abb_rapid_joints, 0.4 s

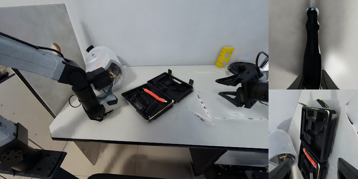R joints 15 47 19 1 -16 70, 271 -278 135, 75 50 -44, -25 -41 -88, 56. L joints -45 91 48 -42 -1 1, 187 217 14, 7 -4 -100, -72 -69 -2, 19. Camera -86 6 413, 76 12 -64, 11 -99 -6
T_ROB_R: MoveAbsJ [15.1,47.4,18.6,1.2,-16.5,69.8], vmax, fine, tool0;
T_ROB_R: g_MoveTo 55.9;
T_ROB_L: MoveAbsJ [-45.1,91.0,47.7,-42.4,-1.0,1.4], vmax, fine, tool0;
T_ROB_L: g_MoveTo 19.2;

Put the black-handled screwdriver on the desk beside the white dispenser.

T_ROB_R: g_MoveTo 55.5;
T_ROB_L: MoveAbsJ [-44.5,89.1,50.8,-47.0,0.1,1.9], vmax, fine, tool0;
T_ROB_L: g_MoveTo 34.2;
